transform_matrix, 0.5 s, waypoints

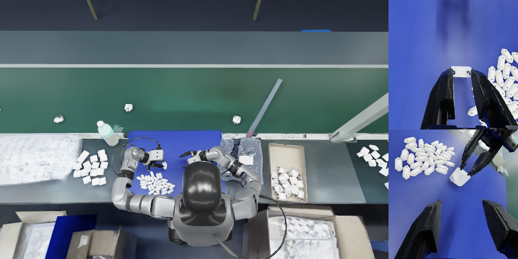R 241 85 93, -5 87 -49, 80 33 50, 49. L 239 186 70, 1 -65 -76, -100 -2 0, 21. Camera -125 38 1122, 47 -1 -88, 0 -100 1
right matrix: -0.594 0.803 -0.053 0.241 0.367 0.329 0.870 0.085 0.716 0.497 -0.490 0.093; gripper: 0.049
left matrix: 0.013 -1.000 0.011 0.239 -0.757 -0.017 -0.653 0.186 0.653 0.000 -0.757 0.070; gripper: 0.021

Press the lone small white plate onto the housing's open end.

right matrix: -0.863 0.506 -0.007 0.253 0.291 0.508 0.811 0.079 0.414 0.697 -0.586 0.113
left matrix: -0.018 -1.000 -0.006 0.254 -0.563 0.015 -0.827 0.156 0.827 -0.012 -0.563 0.101; gripper: 0.009
